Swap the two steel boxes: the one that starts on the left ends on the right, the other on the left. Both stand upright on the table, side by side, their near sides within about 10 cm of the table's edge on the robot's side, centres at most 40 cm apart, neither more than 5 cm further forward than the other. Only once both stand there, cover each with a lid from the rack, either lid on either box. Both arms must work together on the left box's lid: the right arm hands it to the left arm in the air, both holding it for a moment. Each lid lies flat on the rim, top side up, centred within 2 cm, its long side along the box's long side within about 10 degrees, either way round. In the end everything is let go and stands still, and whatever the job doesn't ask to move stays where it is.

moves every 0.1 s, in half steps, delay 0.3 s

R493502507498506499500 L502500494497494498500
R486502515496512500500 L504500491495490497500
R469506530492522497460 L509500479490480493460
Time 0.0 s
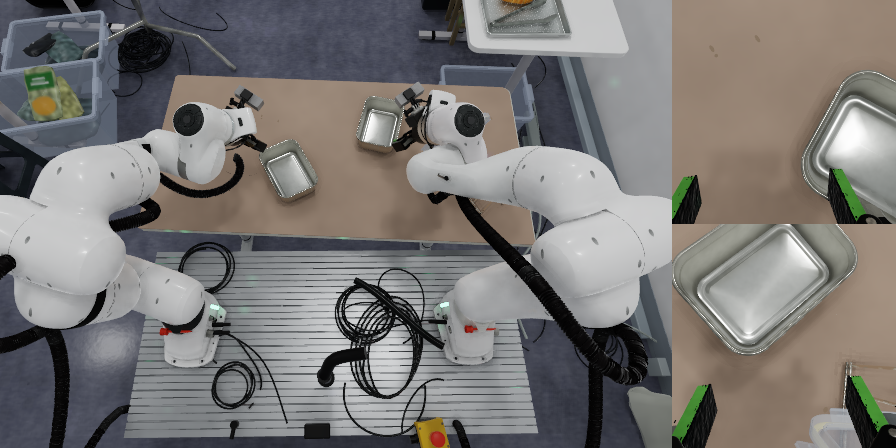C567 R556737427481584551578482559091e602630302 L438741425515588546586511450091e397631300

R459508540489530495460 L510500473485472490460
R451510547487536494460 L513498468482470491460
R451506549487538494462 L512498470482468491464
R452506548487538494471 L513500468482466491474
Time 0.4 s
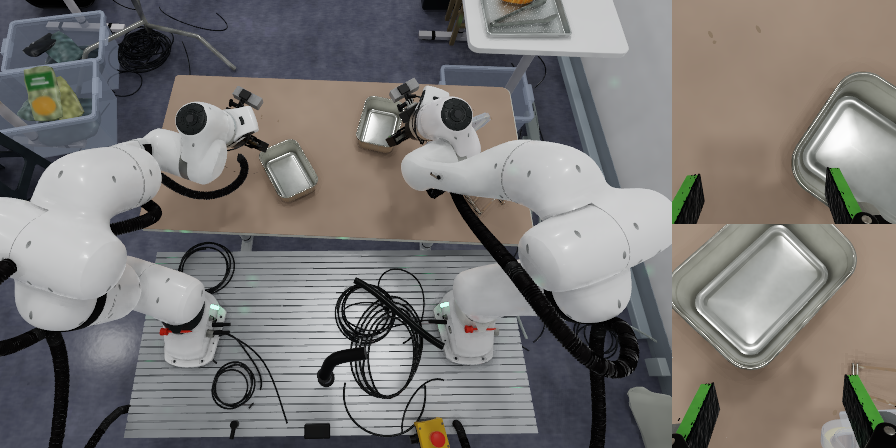C567 R550738431489587548586484548078e598631307 L440742421514590541593503462077e397631298

R451508549487538494481 L513500468482466488484
R451508549487538494490 L513498468482468488494
R451508549487538494500 L512498467482468488500
R448506547487536494500 L515500467483468489500
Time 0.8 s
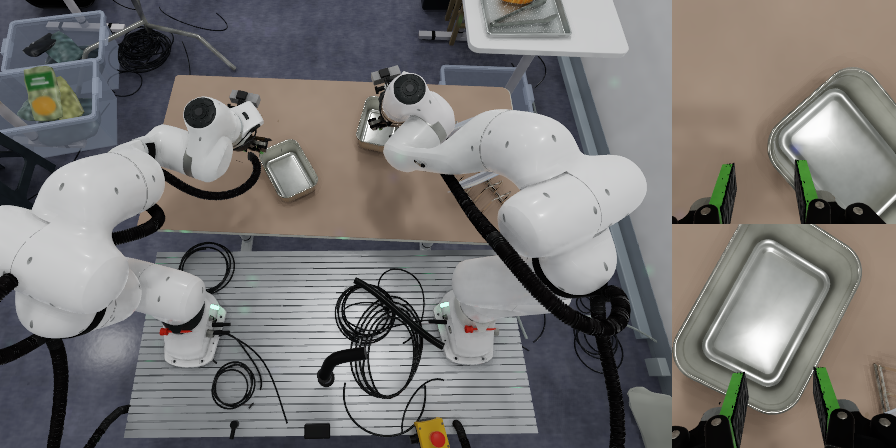C567 R540740440504591540596485524041e593633323 L443743414512594532599492487040e399631294

R451506547487534494500 L513500468483468489500
R472504532493522496500 L508498481489482495500
R476502525495518497500 L507498485491486496500
R477500521495520497500 L508500484490480493500
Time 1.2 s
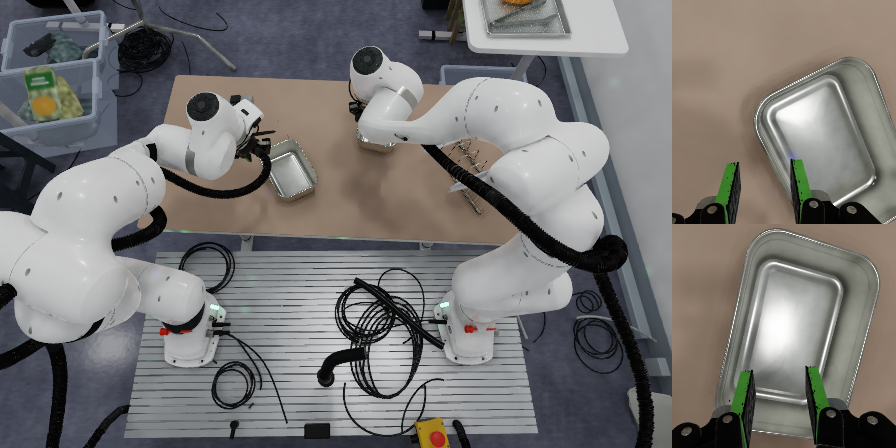C567 R530742449517594528599483499040e591640342 L445743407514596522598483513040e399631291

R469502525491520496500 L508500481490482493500
R479506525494516498500 L506498487493488496500
R488502518497512498500 L506498487493486496500
R488498511497510498500 L507500485493484496500
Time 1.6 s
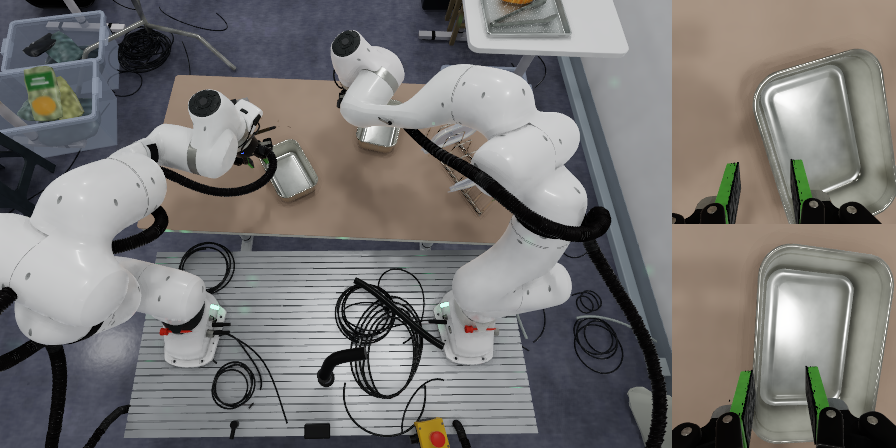C567 R524743454522595521597480486040e587646352 L447743404515597517595481526040e399632291

R485500509497508498500 L504498486493486496500
R488502511497508498500 L504498486493488496500
R493500510498508499500 L502498489495490497500
R493498507 L505498489493490496500
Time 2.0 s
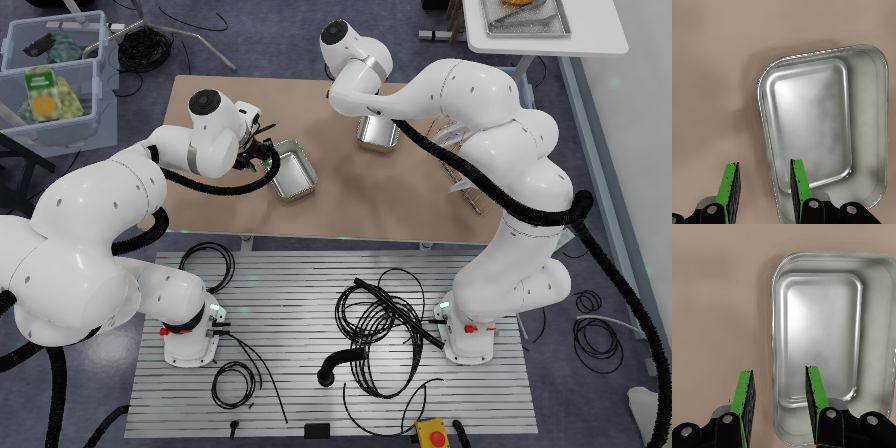C567 R522743457524595517596479480040e584652358 L448743401517598514591479536040e399632290

R498500503 L506498487493488496500
L504498491495492497500
L502498497
hold
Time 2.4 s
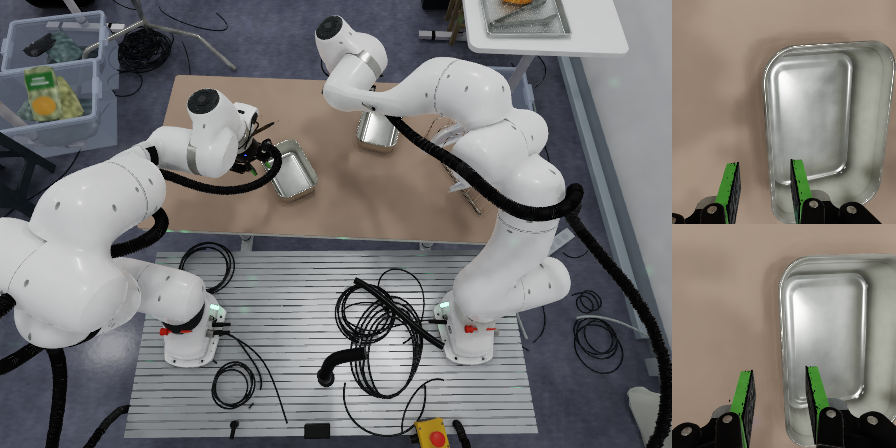C567 R521743458525595515595479477040e582654360 L449744399519598511587478545040e399632289

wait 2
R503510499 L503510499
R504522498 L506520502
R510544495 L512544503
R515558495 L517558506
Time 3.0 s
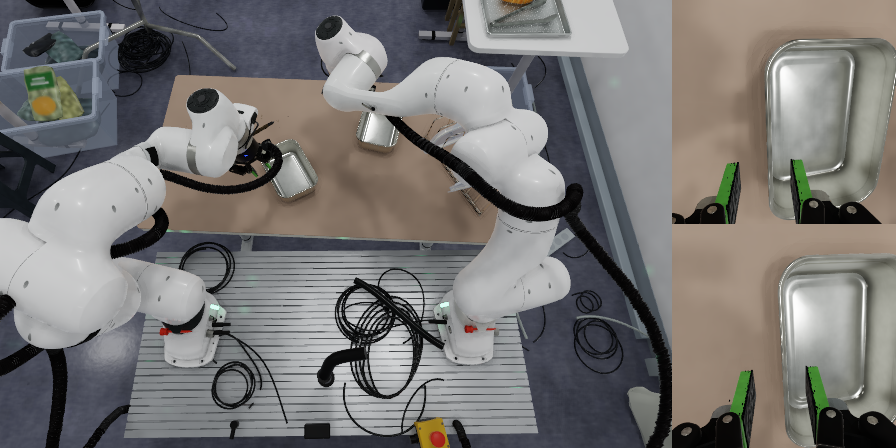C567 R521744458526595515595478477040e582654360 L449744399519598510586478546040e400632290

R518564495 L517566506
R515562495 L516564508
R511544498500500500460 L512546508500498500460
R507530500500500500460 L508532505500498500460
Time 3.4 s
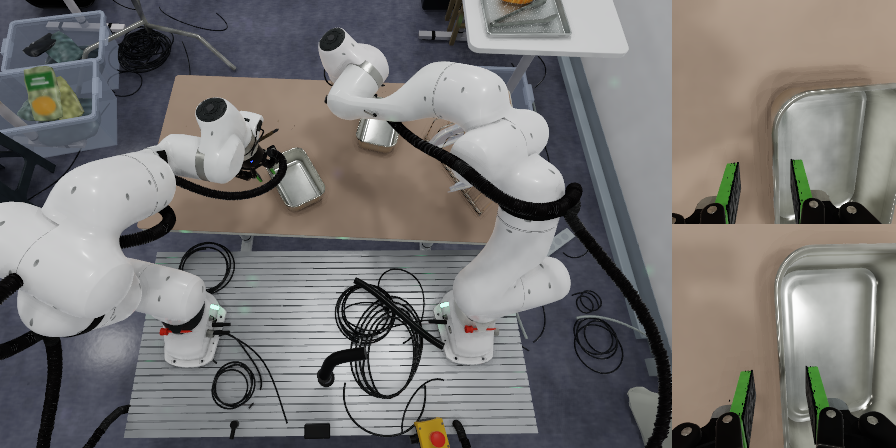C567 R524755457526596515595478477040e582655361 L452754399519598510586479546040e402631297

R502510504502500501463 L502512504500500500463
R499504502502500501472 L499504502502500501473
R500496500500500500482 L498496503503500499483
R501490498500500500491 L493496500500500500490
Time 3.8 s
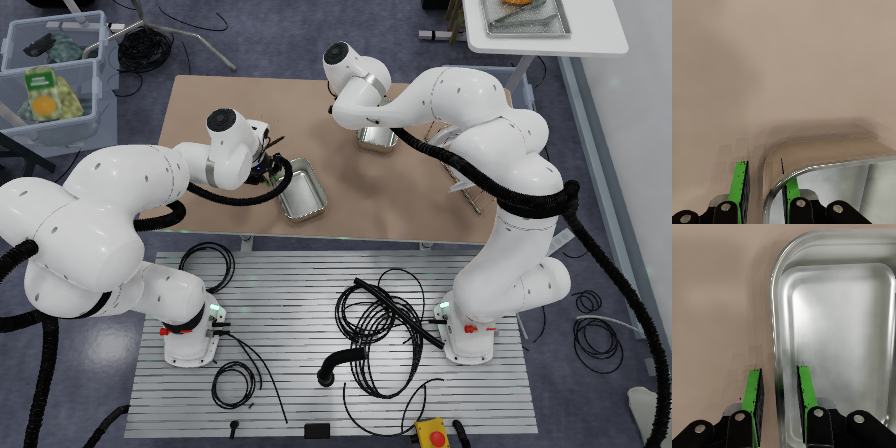C567 R525762456526596514595478476018e583656362 L454762400519598509586479546017e404631304

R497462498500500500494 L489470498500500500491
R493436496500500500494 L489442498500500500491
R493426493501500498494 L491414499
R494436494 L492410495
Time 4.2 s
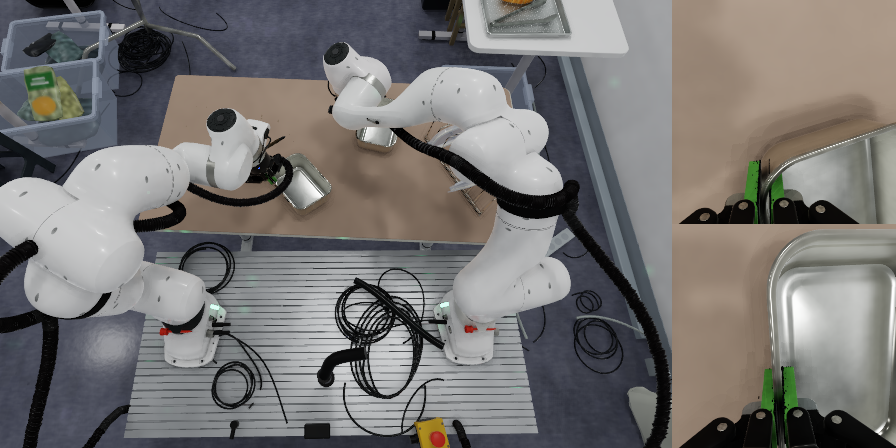C567 R525760456525596515595479476006e583655361 L454760400519598510586478546009e403631301

R498470496 L492442497
R500488500 L494472501
R503500499 L496494502
R502496501 L498488503
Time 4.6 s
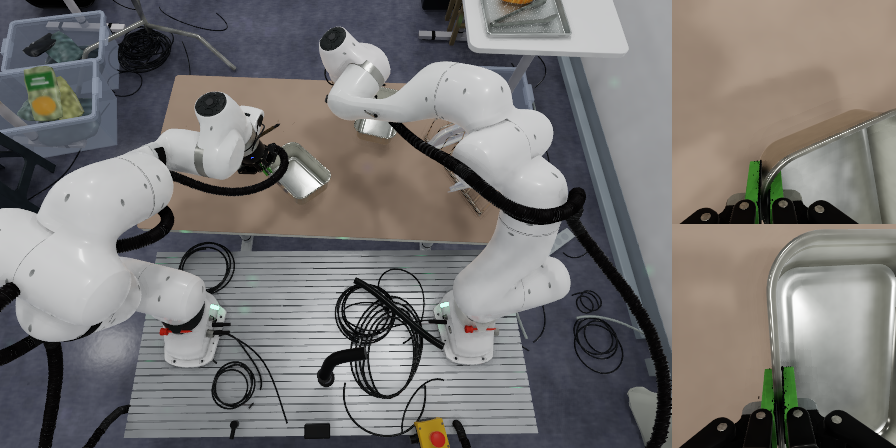C567 R523747455526595515594478475006e583652358 L452743399520598511586478546008e400632291

R500494500 L497482501
R500494500 L497486501
R500496500 L499494502
hold
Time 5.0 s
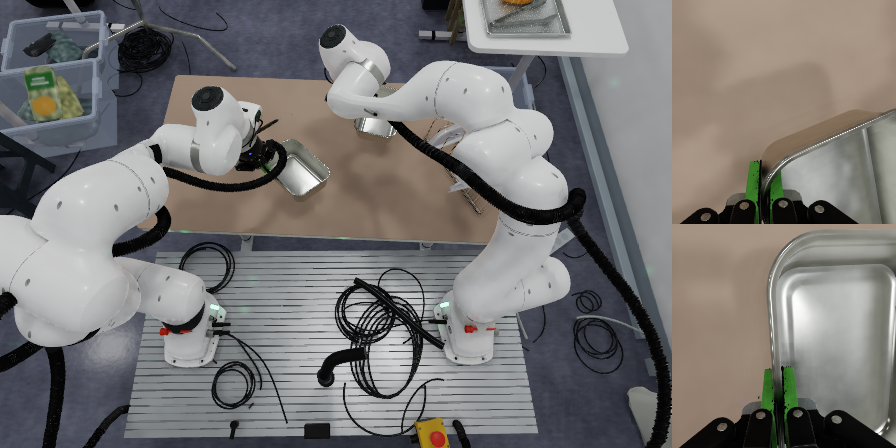C567 R523747455526595515594478475006e583652358 L452742399519598510586478546008e400632289

hold
hold
hold
hold
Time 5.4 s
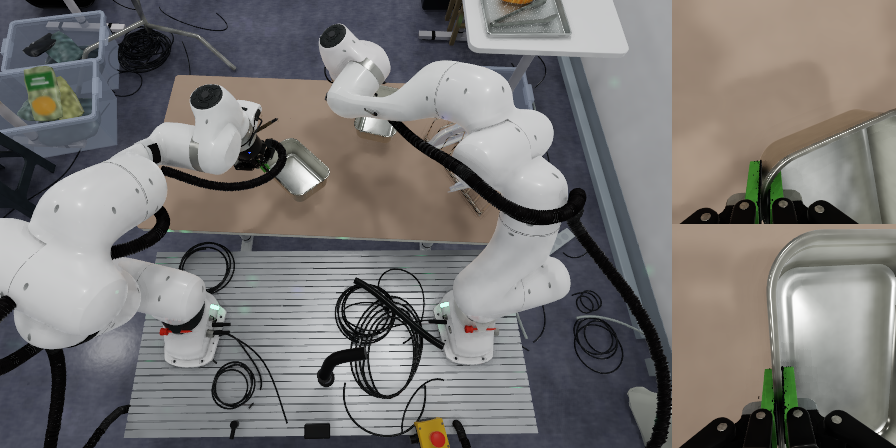C567 R523747455526595515595478476006e583652358 L452741399519598510586478546008e399632289

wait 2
L493498510
L486498517500504500492
L474500536500508500492
L464502548499510502492
L460500558499512502492
L461500556498512499492
R493500493 L462498554498512499492
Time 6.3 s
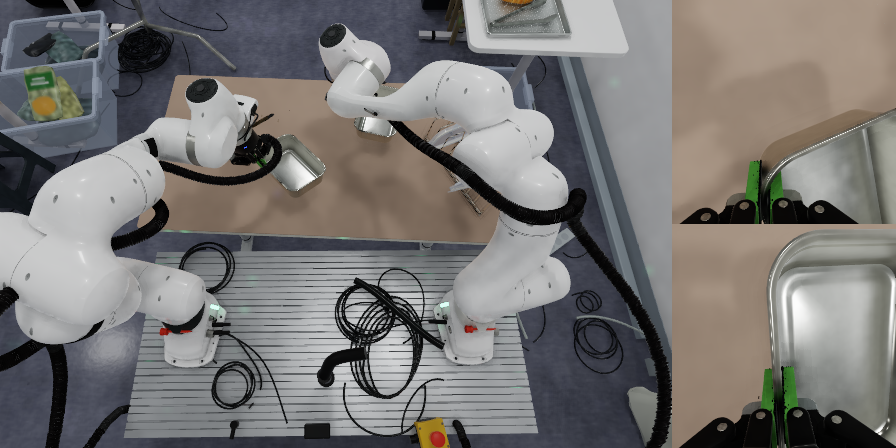C567 R523747455526595515595478476006e583652358 L447741406519598510588478542008e399631294

R483500486500498500494 L460500555500512500492
R465500473500496500494 L463498557500512500492
R452502464 L461498556500512500492
R445502460500496500494 L461498556498512499492
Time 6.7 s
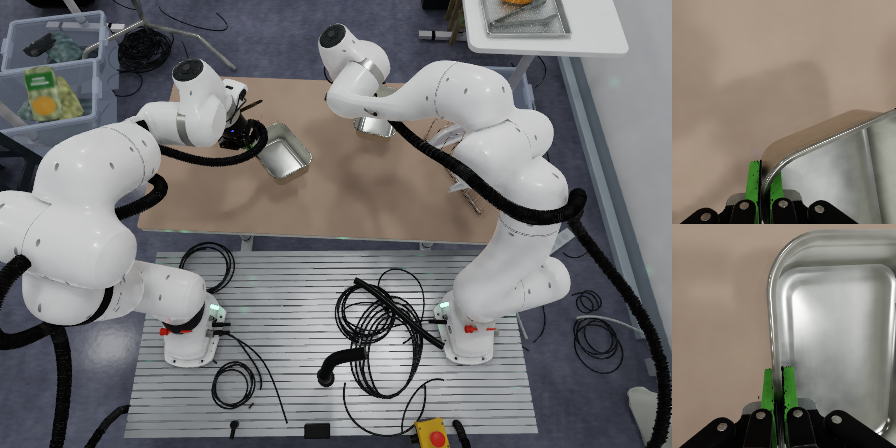C567 R522747454526595515595478477006e582652357 L439741418520598508591479534008e400631304

R445502460 L461498556498512499492
R446502462500496500494 L461500556498512499492
R444502461 L464498555500512500492
R444502461500496500494 L464498555499512497492
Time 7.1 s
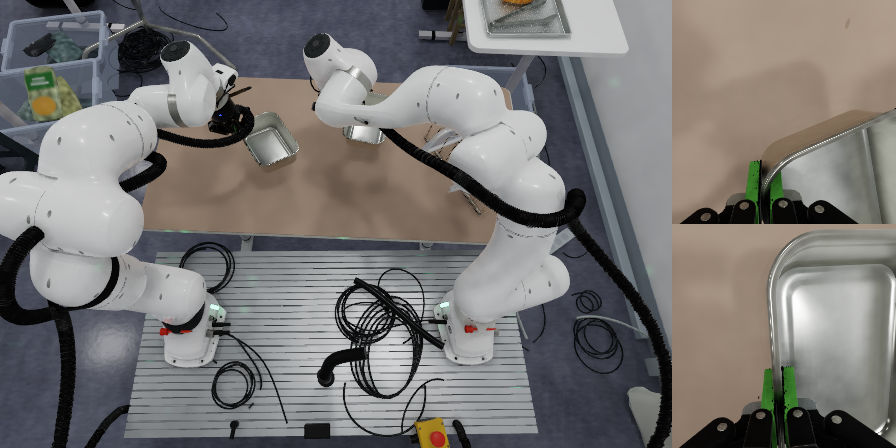C567 R511747446525596516596479480006e579652356 L430741430520598506594479527008e400632315

R445502464 L464498555499512497492
R445502464500496500494 L461498556498512499492
R443502463 L466498556500512500492
R443502463501496498494 L466498556498512499492
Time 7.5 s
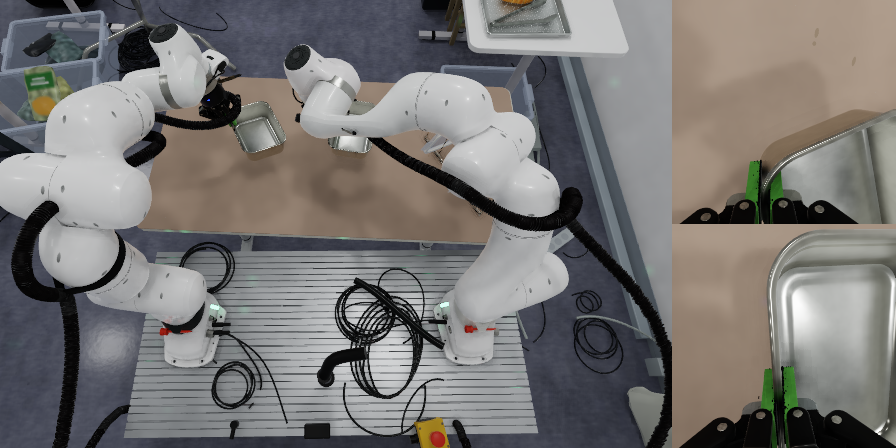C567 R499747437524596516596479483006e574652354 L421741442521598504596479519008e400634326

R443502463501496498494 L461498556498512499492
R443504463502496501494 L461498556499512497492
R445504464500496500494 L466496556499512497492
R445502464501496498494 L465498554499512497492
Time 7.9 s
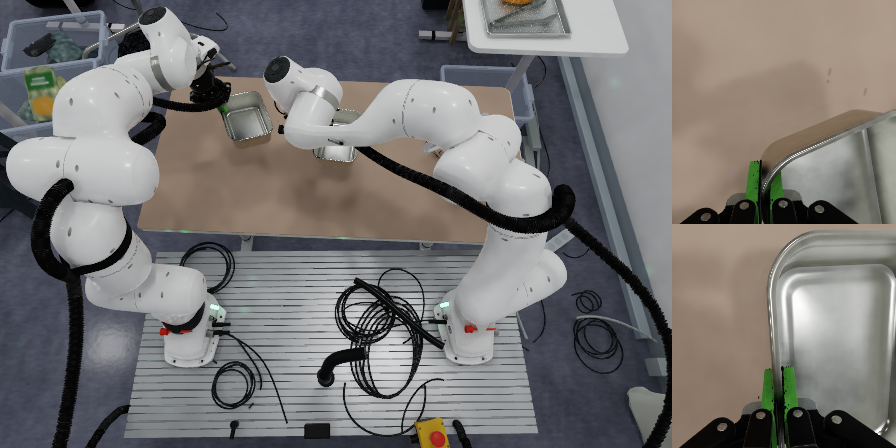C567 R487747429524596517597478487006e569654353 L413741453521598502597479510008e399638337

R442502465501496498494 L465496558498512499492
R441502462 L467496550498512499492
R445502464500496500494 L472496546498510499492
R442502465 L483498527501506498492
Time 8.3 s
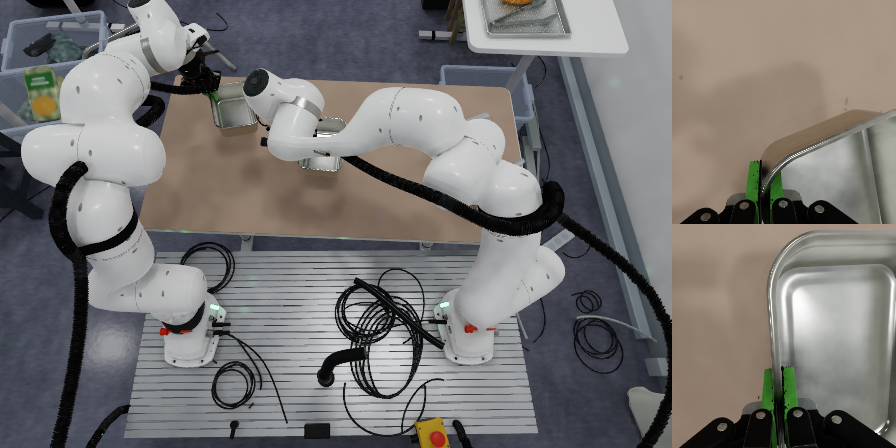C567 R476747420523596518597478491006e563657352 L405741465521598501598479502008e397644347

R442504465503496499494 L491498513
R445510464503496499494
R445516464 L503496502
R445524467500498500494 L503498499
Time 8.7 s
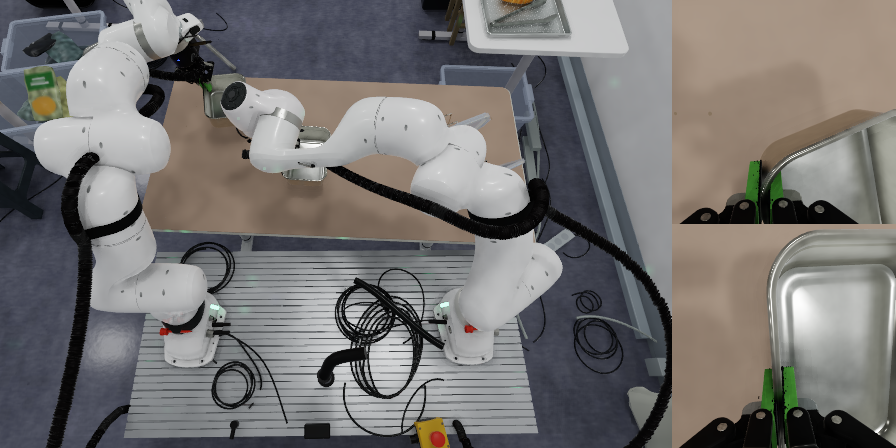C567 R464748411522596519597478494006e557661350 L400741472521598499598479498008e396648354

R444526469
R452532471501498498494
R457534474 L503498499
R472538484
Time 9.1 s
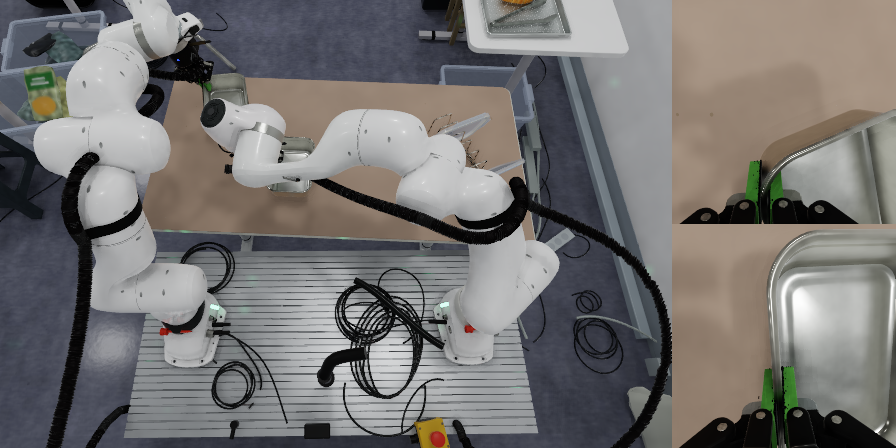C567 R453752403521596519598479496006e549667349 L400741472521598500598479498008e396648354

R484540495
R496528502502500501526
R496520502502498501526
R497504501503500499525
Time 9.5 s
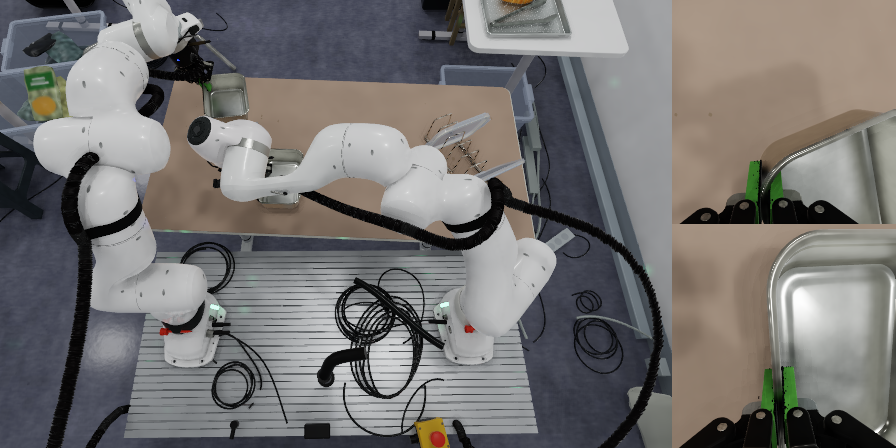C567 R447759399522596519597478497006e544673347 L400741472522598500598478498008e396648354

R497496501503500499522
R493472500500500500513
R490452501 L501500498
R505438503500504500500 L513500492
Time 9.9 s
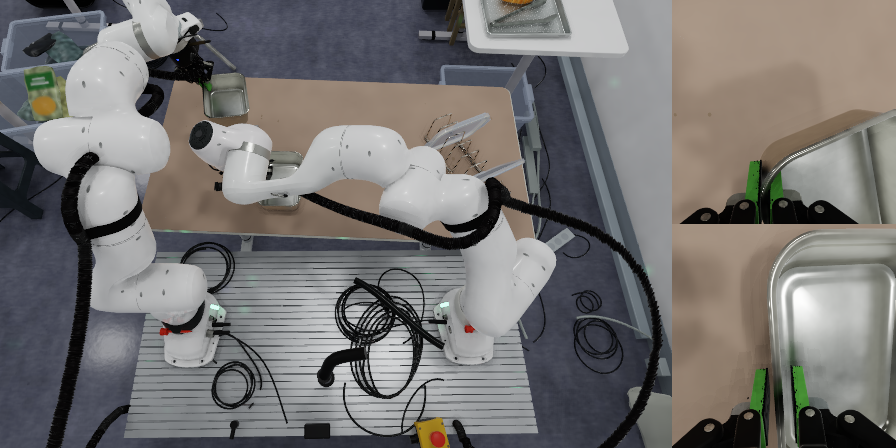C567 R446761399522596520598478497028e543674347 L400741472522598500598478497008e396648354

R521440504503506499500 L521500485
R523460505 L520500487
R536468507500508500507 L523502486
R549474508499510502507 L529502481
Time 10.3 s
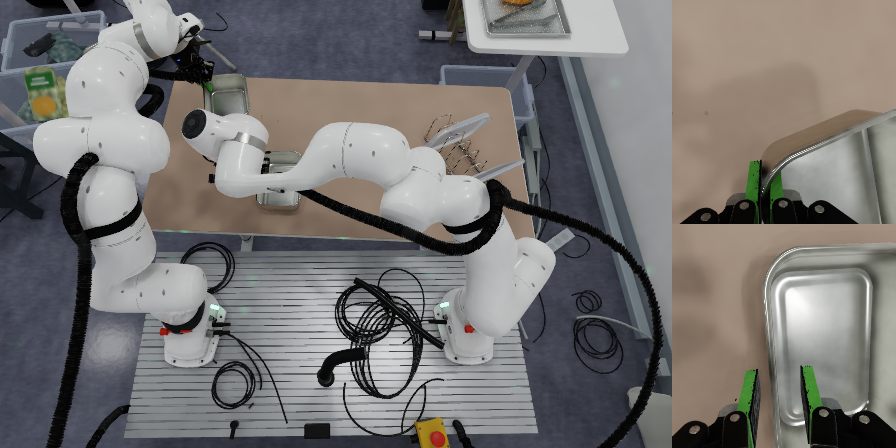C567 R447748400522595520598479495033e545671346 L403741470522598499597478497008e396648353

R561464513501510503506 L538502475
R537476505501506503500 L523500484
R535482501502506501500 L519502486
R543480507502510501500 L527504484
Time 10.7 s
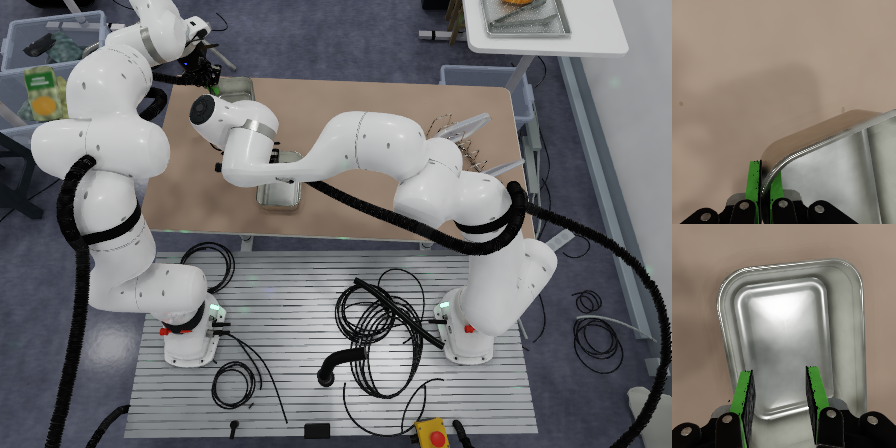C567 R457740402522596519597479489040e551662345 L409740467522597499597478497008e398645350

R563464513501512503500 L540502476
R542474506501506503500 L525500483
R536482504502506501500 L520502484
R543478507502508501500 L526502481
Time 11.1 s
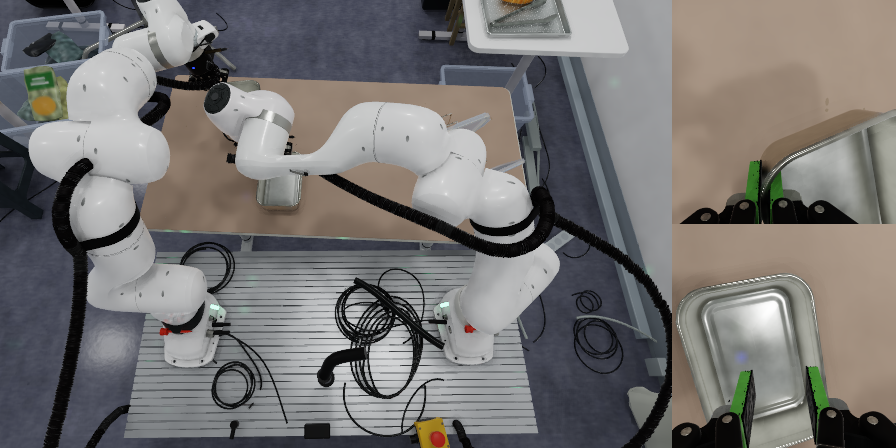C567 R467733404523596518596480483040e559654344 L415741463522597499597478497008e399643347

R561462513501510503500 L538502475
R542474506501506503500 L523500484
R536482504502506501500 L519502486
R544478509500510500500 L525504483
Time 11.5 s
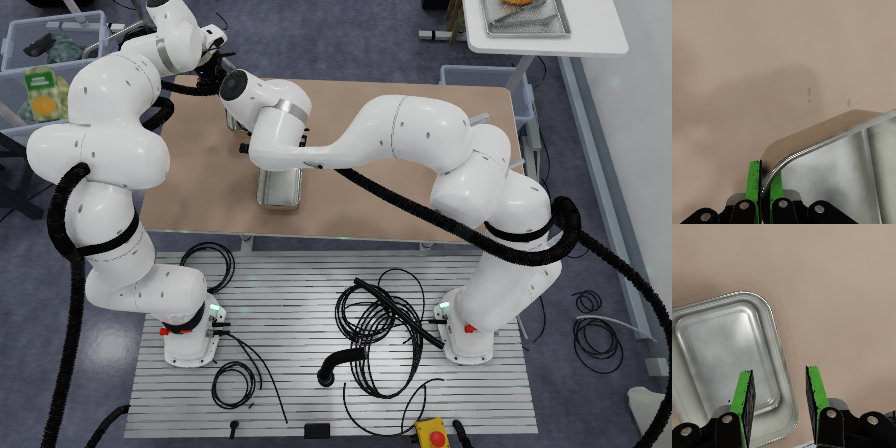C567 R477727406523596518596481477040e566648340 L422740459522597499597478497008e400641344

R561462516501512503500 L540502476
R541474507501506503500 L525500483
R537482502501506503500 L520502484
R545478508499508502500 L525502483
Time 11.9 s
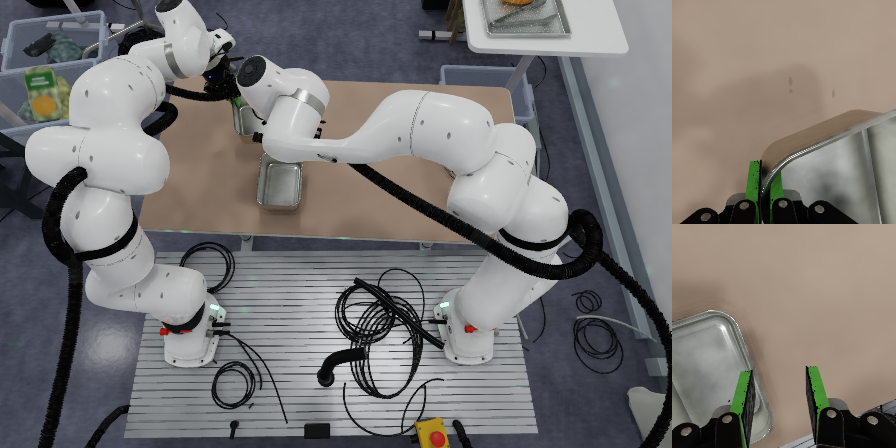C567 R486720408523596516594482471040e572642336 L428741455522597499597478497008e402640341

R561462516501510503500 L539502477
R539474506502506501500 L524500485
R534480503502506501500 L520502484
R547476509500510500500 L526502481
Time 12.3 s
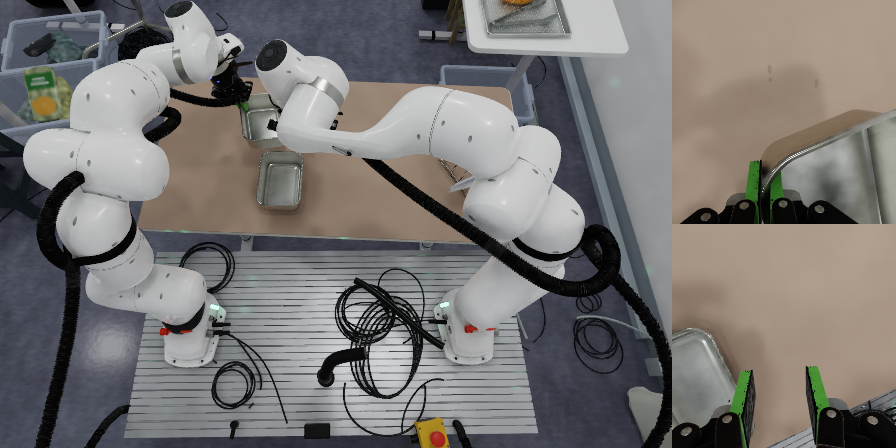C567 R496714410523596516592484466040e578638331 L434740451522597499597478497008e403638338

R564460515501512503500 L540500476
R539474506501506503500 L524500485
R536480504501506503500 L519502486
R544476509500508500500 L525502483
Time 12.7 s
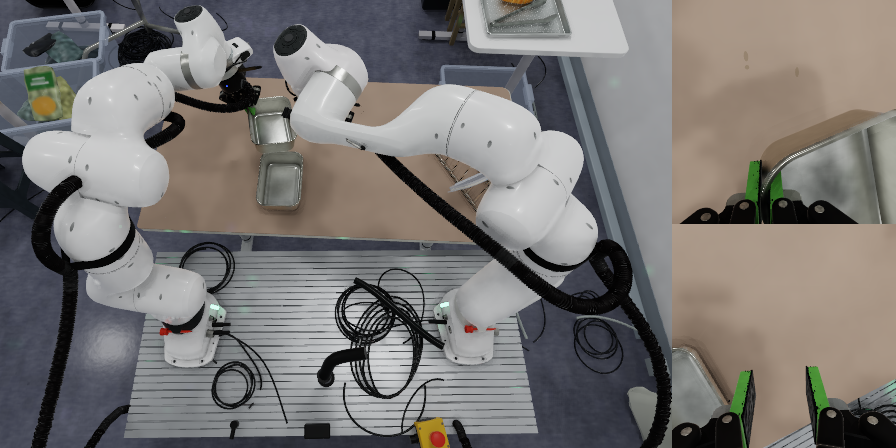C567 R506707411523596515590484460040e583635326 L440740447522597499597478497008e404637335

R561462516501510503500 L540502476
R537474505501506503500 L524500485
R539482506501508503500 L523502484
R548482510502510501500 L530502479
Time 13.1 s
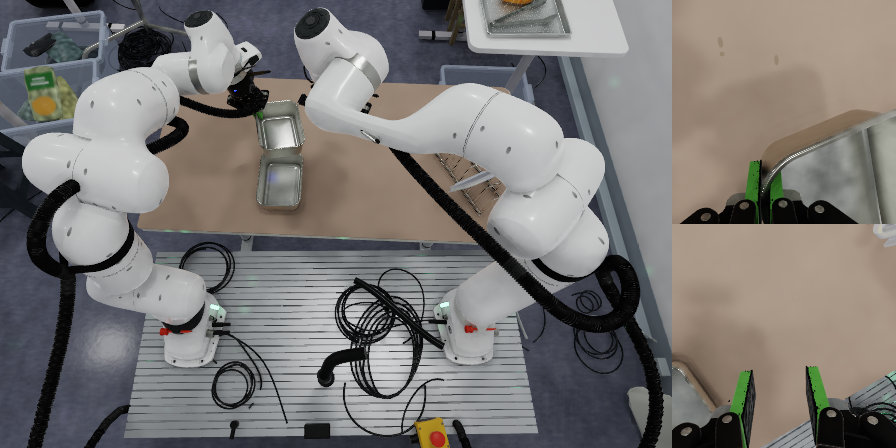C567 R516701413523596514588485455040e587633322 L446740443522598499597478497008e405636333

R568482516501514503500 L550502468
R566492512501514503500 L552500467
R563508513501516503500 L552500467
R564514515502516504500 L556500465
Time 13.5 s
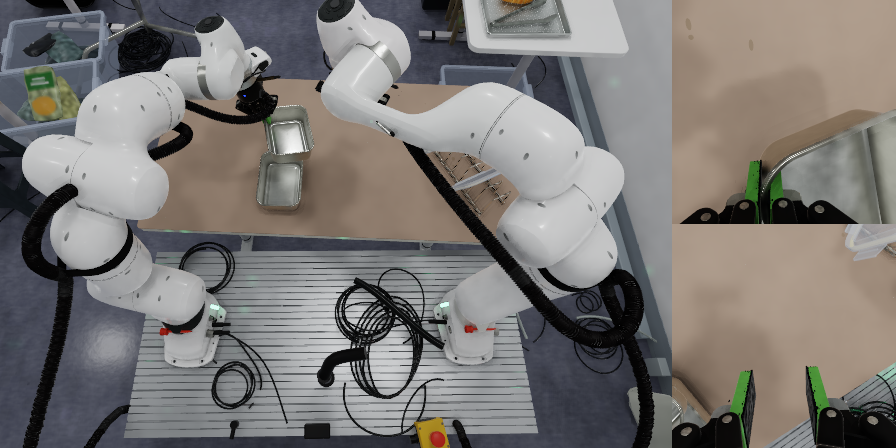C567 R527696415523596513584487448040e591632317 L453740438522598499597478497008e406636330

R565516514502516504500 L557502463
R563516513502516504500 L554502464
R562516514502516504500 L553502465
R562516514503516502500 L555500467
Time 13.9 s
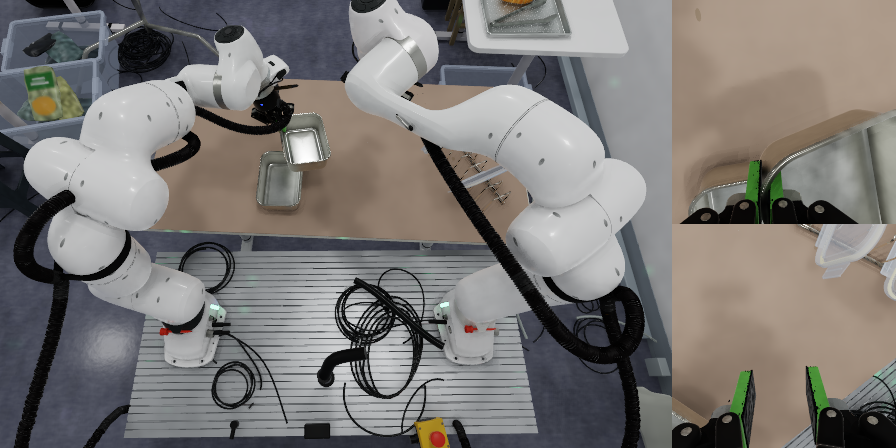C567 R541698417523597511578489438040e595631312 L466740431522598499597478497008e407635327

R565514514503516502500 L556502465
R563514513502516504500 L556504465
R564514515502516504500 L552514467
R564516515502516504500 L548522469
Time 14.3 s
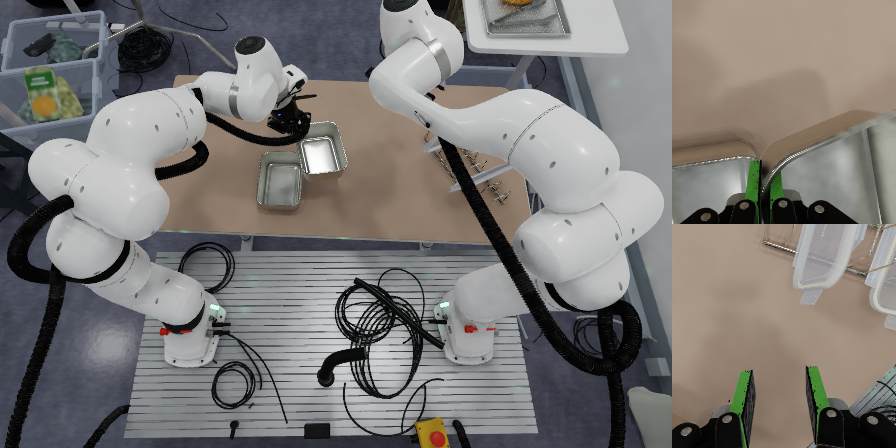C567 R555701420523597510570491429040e598630309 L478740423522598499598478497008e409634324

R564514515503516502500 L545538474
R565514514503516502500 L544546476
R564514515503516502500 L539544480
R560514515501514503500 L533536483
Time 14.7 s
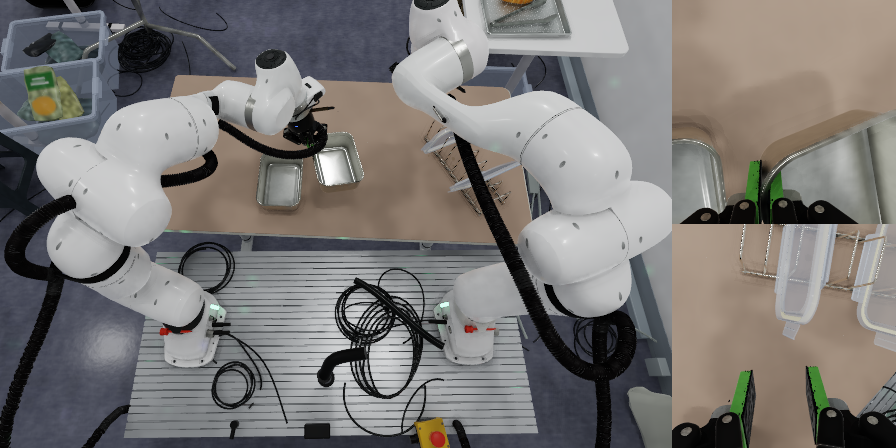C567 R569704423522597508561493421040e600630306 L488745416522598499598478497008e411635324

R538508511502508501500 L517520492
R528506509502508501500 L508510498
R526508507502508501500 L503504502
R535508508502508501500 L504506500
